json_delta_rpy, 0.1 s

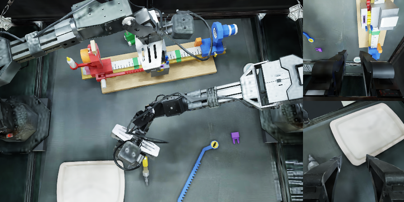R -144 103 83, -62 47 -63, 50 85 15, 41. L 131 -19 265, 3 -36 -93, 100 7 0, 20. Camera -171 13 885, 27 -1 -96, -3 -100 0

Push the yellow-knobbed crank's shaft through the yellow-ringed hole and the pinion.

{"right": {"position": {"x": -1.3, "y": -6.9, "z": -3.3}, "rotation": {"roll": -1.0, "pitch": 0.3, "yaw": 3.8}, "grip": 0.62}}
